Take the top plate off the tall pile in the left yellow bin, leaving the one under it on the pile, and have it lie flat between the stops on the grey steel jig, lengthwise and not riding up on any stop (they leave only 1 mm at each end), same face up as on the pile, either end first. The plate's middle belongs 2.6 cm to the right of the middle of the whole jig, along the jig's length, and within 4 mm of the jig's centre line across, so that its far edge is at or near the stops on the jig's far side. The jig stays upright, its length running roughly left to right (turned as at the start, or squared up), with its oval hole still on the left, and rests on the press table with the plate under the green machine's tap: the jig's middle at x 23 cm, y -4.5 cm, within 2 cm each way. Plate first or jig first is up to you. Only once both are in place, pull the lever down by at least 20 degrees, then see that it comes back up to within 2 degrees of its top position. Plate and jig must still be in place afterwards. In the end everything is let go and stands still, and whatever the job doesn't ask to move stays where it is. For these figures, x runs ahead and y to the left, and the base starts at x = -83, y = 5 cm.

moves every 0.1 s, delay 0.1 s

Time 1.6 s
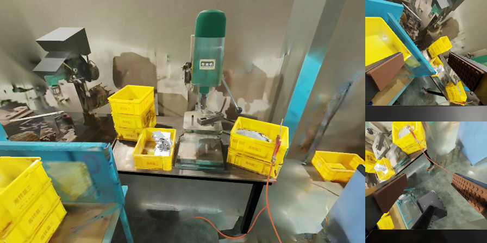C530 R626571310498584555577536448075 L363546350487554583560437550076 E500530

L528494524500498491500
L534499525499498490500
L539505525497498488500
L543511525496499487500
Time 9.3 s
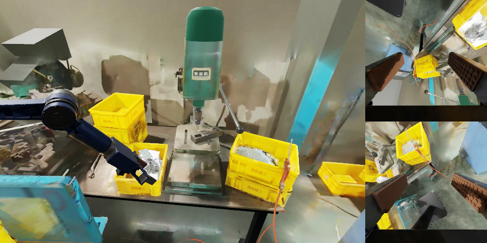C530 R625574312497584555577536448075 L473614360548583528450500587076 E500530

B518494500
B518494500
B518494500
B518494500
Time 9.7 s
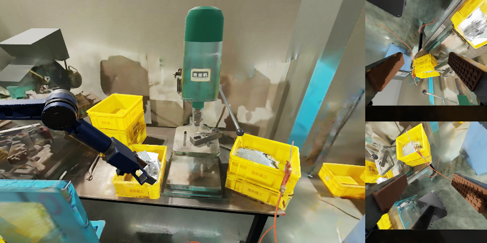C530 R623576313497584555578536449075 L471615359548583528450500586076 E500530

B519495500
B519495500
B519495500
B518494500
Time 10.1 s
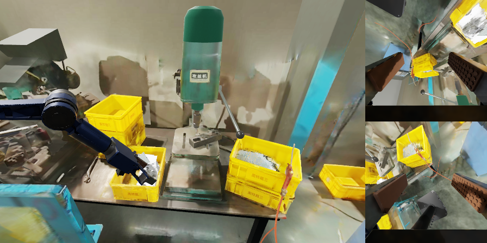C529 R626576311497584555578536448075 L475615358548583528450500587076 E500530

B518494500
B518494500
B518495500
B518495500
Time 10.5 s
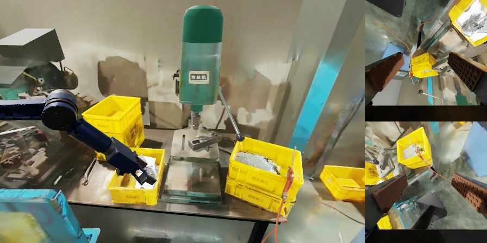C530 R624576310498584555577536448075 L472615358548583528451500587076 E500530

B518495500
B518494500
B519494500
B519494500
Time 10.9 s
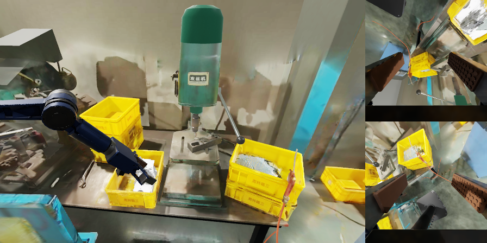C530 R625577312497584555578536449075 L473616358548583528450500586076 E500530

B519494500
B518495500
B518495500
B518495500
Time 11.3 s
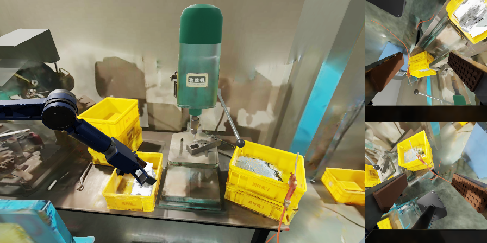C529 R627578314497584555578536449075 L475617360548583528450500586076 E500530

B518494500
B518494500
B518494500
B518494500
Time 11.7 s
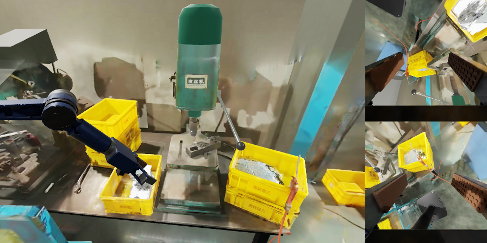C530 R627578313497584555577536448075 L475617361548583528450500587076 E500530

B518495500
B519495500
B519495500
B519494500
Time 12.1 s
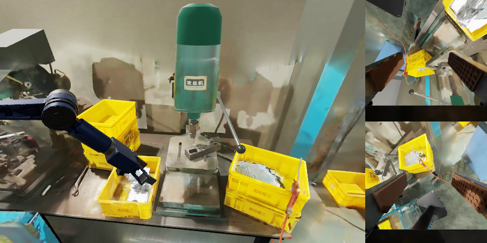C529 R623578314497584555577536448075 L471618362548583528450500587076 E500530

B518494500
B518494500
B518494500
B518495500
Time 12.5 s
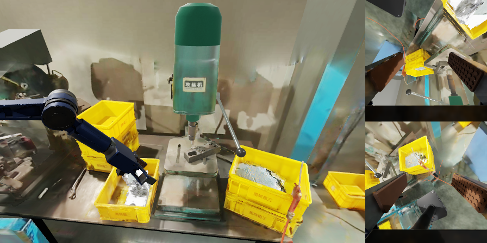C530 R624575311497584555578536448075 L472614358548583528450500587076 E500530

B519495500
B519495500
B518494500
B518494500
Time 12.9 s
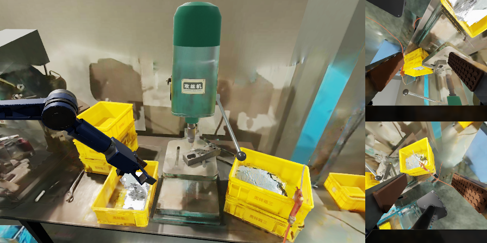C530 R624573314498584555577536448075 L472613363548583528451500587076 E500530

B518494500
B518494500
B519495500
B518495500
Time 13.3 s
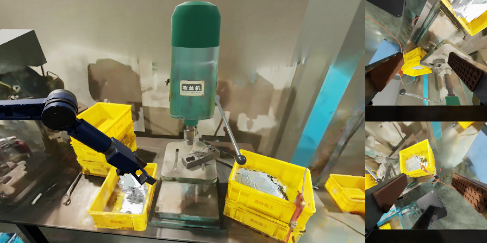C528 R625572310498584555577536448075 L474611358548583527451500587076 E500530

B518495500
B518494500
B518494500
B519494500
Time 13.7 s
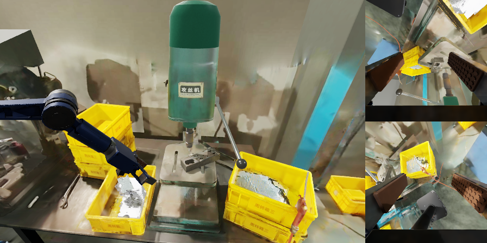C530 R626575313497584555577536448075 L475614360548583528450500587076 E500530

B519494500
B519495500
B518495500
B518495500
